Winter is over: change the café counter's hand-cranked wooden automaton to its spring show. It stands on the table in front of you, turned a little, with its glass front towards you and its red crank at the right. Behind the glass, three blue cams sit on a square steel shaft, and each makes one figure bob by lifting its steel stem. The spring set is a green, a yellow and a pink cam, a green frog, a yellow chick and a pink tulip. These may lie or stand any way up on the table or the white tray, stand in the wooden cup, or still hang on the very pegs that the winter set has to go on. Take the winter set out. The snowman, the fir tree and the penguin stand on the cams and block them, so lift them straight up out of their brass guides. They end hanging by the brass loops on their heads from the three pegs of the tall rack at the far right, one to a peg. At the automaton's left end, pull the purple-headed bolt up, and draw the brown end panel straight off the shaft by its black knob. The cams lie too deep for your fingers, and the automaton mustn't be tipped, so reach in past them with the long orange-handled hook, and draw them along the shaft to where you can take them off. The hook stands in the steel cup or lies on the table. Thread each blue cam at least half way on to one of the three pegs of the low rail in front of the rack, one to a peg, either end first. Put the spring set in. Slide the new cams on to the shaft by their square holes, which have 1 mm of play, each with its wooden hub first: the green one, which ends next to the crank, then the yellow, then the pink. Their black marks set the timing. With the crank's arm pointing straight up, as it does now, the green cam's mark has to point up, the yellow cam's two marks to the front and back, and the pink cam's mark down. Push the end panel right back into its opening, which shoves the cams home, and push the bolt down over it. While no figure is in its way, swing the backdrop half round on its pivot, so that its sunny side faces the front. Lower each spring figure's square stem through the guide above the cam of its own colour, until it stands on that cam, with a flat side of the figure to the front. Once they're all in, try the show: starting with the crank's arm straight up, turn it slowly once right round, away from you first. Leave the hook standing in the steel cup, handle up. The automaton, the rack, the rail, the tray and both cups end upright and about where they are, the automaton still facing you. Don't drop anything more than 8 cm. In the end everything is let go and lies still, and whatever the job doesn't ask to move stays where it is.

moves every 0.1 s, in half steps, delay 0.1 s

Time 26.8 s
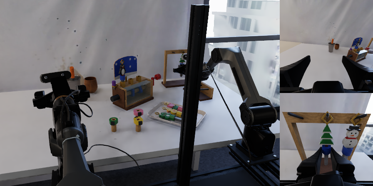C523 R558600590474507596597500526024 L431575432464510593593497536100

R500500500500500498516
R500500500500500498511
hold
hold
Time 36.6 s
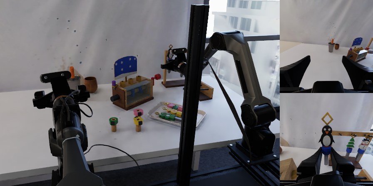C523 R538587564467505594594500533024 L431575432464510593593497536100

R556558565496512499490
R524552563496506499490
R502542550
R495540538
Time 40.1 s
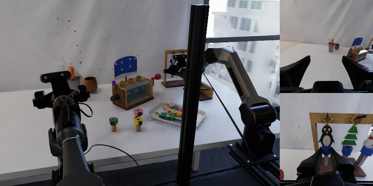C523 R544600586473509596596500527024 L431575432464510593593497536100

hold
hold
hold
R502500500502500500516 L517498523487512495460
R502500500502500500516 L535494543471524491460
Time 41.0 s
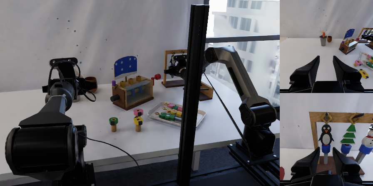C523 R545601584473509596596500527039 L440574445486537592599497517039

R507486448 L572522635452526494500
R503486453 L566530635455520497500
R499488471 L561538636463512499500
R496490483 L557542637467508500500
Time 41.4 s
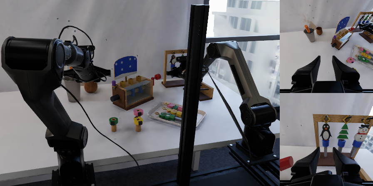C523 R547600577474509596596499527039 L451578468501562578600497502037

R494490490 L553546637473504500500
R494492492 L549544638479504501500
R494492492 L545544626484502500500
R494494492 L541542617487500501500
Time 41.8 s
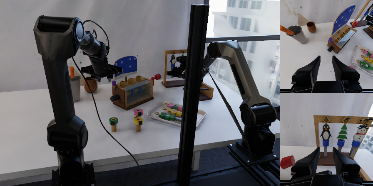C523 R547600576474509596596499527039 L460586491503574567600497499037

R493494494 L532532590491498502500
R497496497 L525524568
L514512536
L508504516
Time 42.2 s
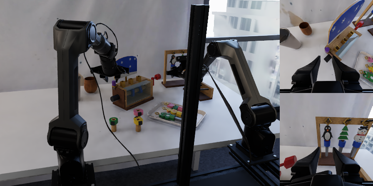C523 R546599576473508596596499527039 L464592506502577564600498500037

L503500503
hold
hold
hold
hold
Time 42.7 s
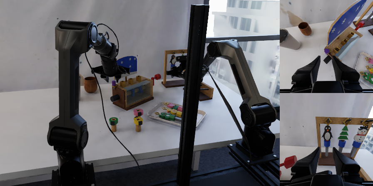C523 R546599575473508596596499527039 L465592507502577564600498500037

hold
hold
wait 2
L500512516
L498522533502498500500
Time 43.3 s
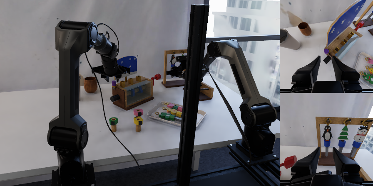C523 R546599575473508596596499527039 L465592508502577564600498500037

L497530536
L497530536
L498522533
L499518529
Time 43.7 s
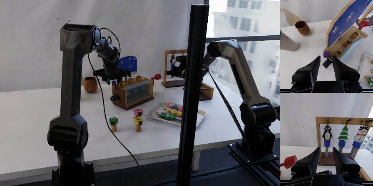C523 R546599575473508596596499527039 L465598512501578563600499500037

L497508520
L497500514
L496496509
L494494507
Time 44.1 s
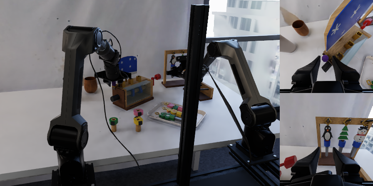C523 R546599575473508596596499527039 L466600514501578563600499500037

L495494505504500499464
L495496505504500499464
L497496503502500499479
L501496502502502499484
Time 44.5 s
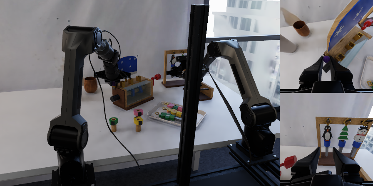C523 R546599575473508596596499527039 L465600515501577563600499501018

L501496502502502499483
L501496502502502499483
L501490502
L501482502
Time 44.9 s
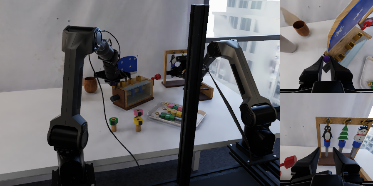C523 R546599575473508596596499527039 L465600515501577563600498500018

L501476502
L501470502
L501464502
L501462502
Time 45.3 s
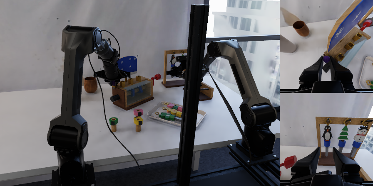C523 R546599575473508596596499527039 L465599515502578563600498500018

L501468502
L501476502
L501480502
L501480502
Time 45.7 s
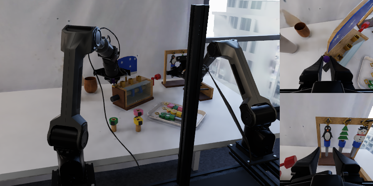C523 R546599575473508596596499527039 L465597515502578563600498500018

L501480502
L501482502
L501484502
L501484502
L501486502504500501516
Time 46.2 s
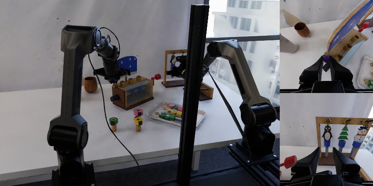C523 R546599575473508596596499527039 L465597515502578563600498500018

L501486502504500501516
L501488502504500501512
L499510496
L498528491494498501500
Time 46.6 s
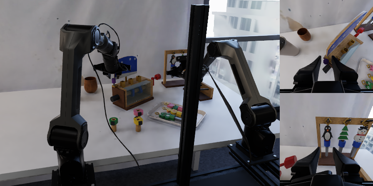C523 R546599575473508596596499527039 L465591516502575567600498499032

L498528491494498501500
L499516479492498498500
L500504467492500498500
L497492446501508506500
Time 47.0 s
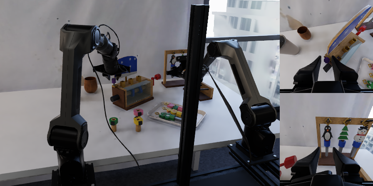C523 R546599575473508596596499527039 L465593515501576565600498500032

L491484428509516515500
L485510420523534522514
L480534421532548528514
L480542446534552521507
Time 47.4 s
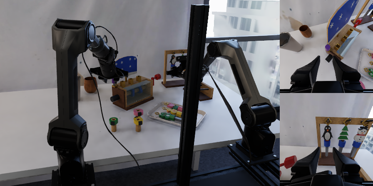C523 R546599575473508596596499527039 L463594503503572569599506489042

L487532468524540510500
L494534474521544497500
L497542489518552484500
L496554501517558471500
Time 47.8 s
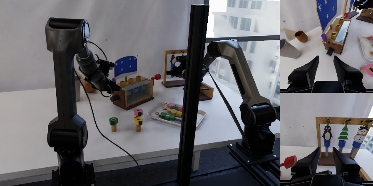C523 R546599575473508596596499527039 L460600498519562576592516464046

L501554515513558464500
L503546521511558462500
L503526523512546468500
L500516518511534474500
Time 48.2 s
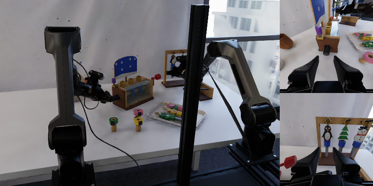C523 R546599575473508596596499527039 L460611501553550568578503437046

L500506508506518485500
L499500506502508492500
L497498503
L495498505
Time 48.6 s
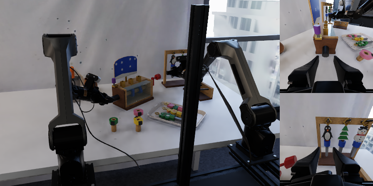C523 R546599575473508596596499527039 L461612502565543562570498428046

L493500504
L493500504
L495500503
hold
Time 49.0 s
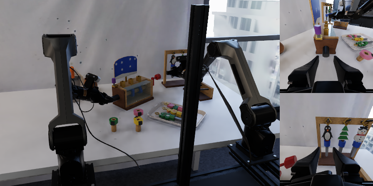C523 R546599575473508596596499527039 L461612503565543562570498428046

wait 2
L513506514
L528512528502500499500
L533516533
L538518532
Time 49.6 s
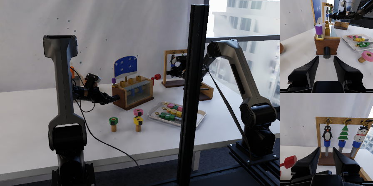C523 R546599575473508596596499527039 L462613505566542563570497429046

L530518528
L525518525
L515512516
L508508508
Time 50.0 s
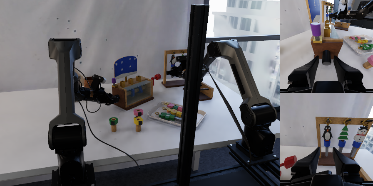C523 R546599575473508596596499527039 L467616509566541563570497429046

L505504503
L503504503
L503504503501500504460
L503504503501500504460
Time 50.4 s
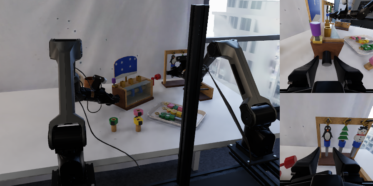C523 R546599575473508596596499527039 L467616510566541563570497429039

L504502501500500502469
L502502500500500502476
L502502500500500502475
L502502500500500502475
L491502494
L483502486
L475502477
L469504468
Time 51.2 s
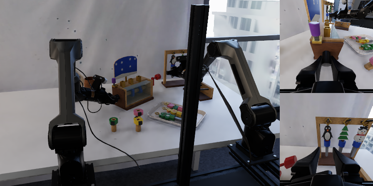C523 R546599575473508596596499527039 L467616509566541563570497429026

L462504462
L462502462
L467502465
L470502470
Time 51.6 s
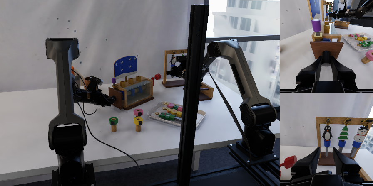C523 R546599575473508596596499527039 L463616505566541563570499428026

L476502473
L477502476
L479500476
L480496479
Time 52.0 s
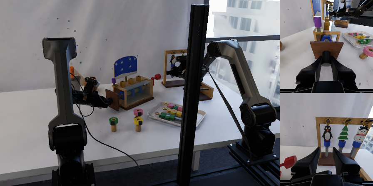C523 R546599575473508596596499527039 L460617502565542563570498429026

L483492477
L488490481
L495486486
L498484489
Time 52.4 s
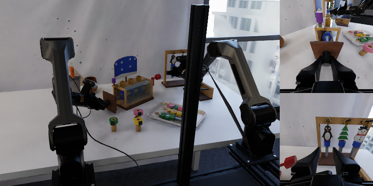C523 R546599575473508596596499527039 L457619500564544563571498429026

L500484492
L500484492
L500484492
L501486494
L503490497
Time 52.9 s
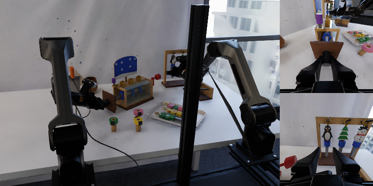C523 R546599575473508596596499527039 L457618500565543563570498429026

L502496499
hold
hold
hold
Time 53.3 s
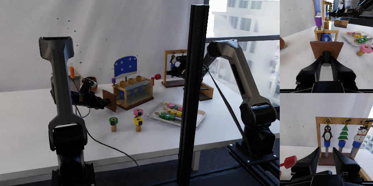C523 R546599575473508596596499527039 L457617499566542563570498428026

L485486486504492517490
L469470474508486533490
L450466459510480552490
L433470453509474564490
L425482445505474571490
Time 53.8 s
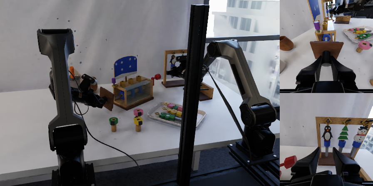C523 R546599575473508596596499527039 L453611494554549568572514433026

L420492441500476574490
L417500436494478577490
L416504432487482577490
L415504426480484575490
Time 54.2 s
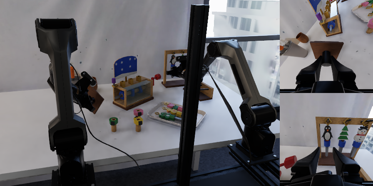C523 R546599575473508596596499527039 L441607483521564574567546441026

L412504423474486574490
L409504416466486570490
L406506411459486566490
L408504414453484557490
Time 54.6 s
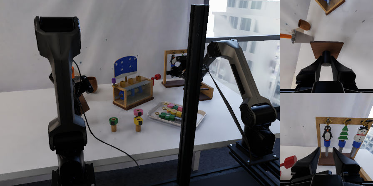C523 R546599575473508596596499527039 L427605471487575565549562438026

L434504434460490538490
L435502430453490534490
L430498425444486527490
L414496415434482527490
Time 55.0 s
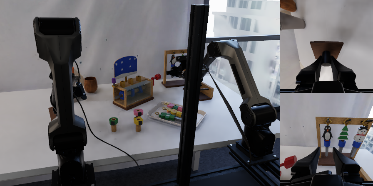C523 R546599575473508596596499527039 L416606459465583544539556427026

L417504412427480513490
L421516409423476502490
L437528419428476491490
L450532428434478484490
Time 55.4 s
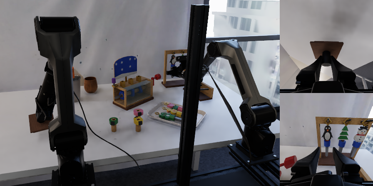C523 R546599575473508596596499527039 L402607447456589508543529415026

L466530444447482483490
L477526457459486484490
L491516471472492487490
L497508481483494492490
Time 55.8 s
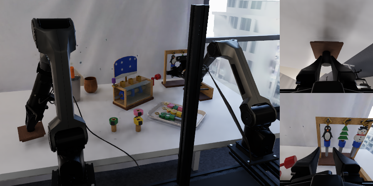C523 R546599575473508596596499527039 L396613440463591482552505415026

L501502488489498495490
L500502490492498498490
L500502490492498498490
L502502490492498498490
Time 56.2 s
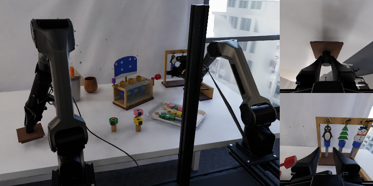C523 R546599575473508596596499527039 L396613439465591480553502415026

L502500490492498498490
L501500494
hold
hold
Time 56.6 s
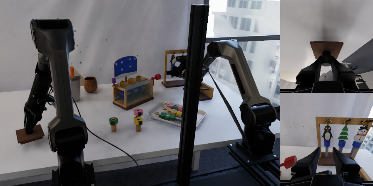C523 R546599575473508596596499527039 L396613438466591476554498416026

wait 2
L502508500
L502516500
L503524503500498502490
L503530503
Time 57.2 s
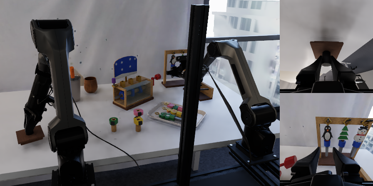C523 R546599575473508596596499527039 L396615438467591475554497416026

L501526502
L501522502
L502514500
L502508500
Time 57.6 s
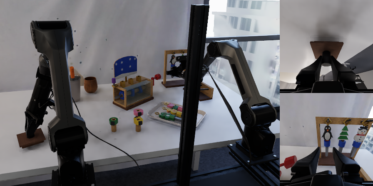C523 R546599575473508596596499527039 L396618438467591475556498417026

L502506499501502502518
L502504500501502502518
L502504500500502502514
L502504500
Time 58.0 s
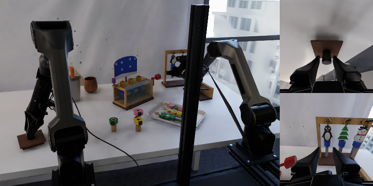C523 R546599575473508596596499527039 L396618438466591475556498417042

L502504499
L502504499
hold
L507484504
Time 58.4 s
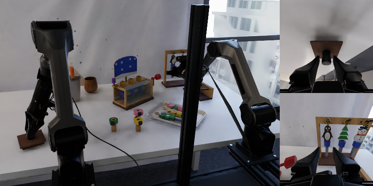C523 R546599575473508596596499527039 L396619438465590475555498417042

L514466510
L524440518506498501500
L532420528512496501500
L530428544537490501500
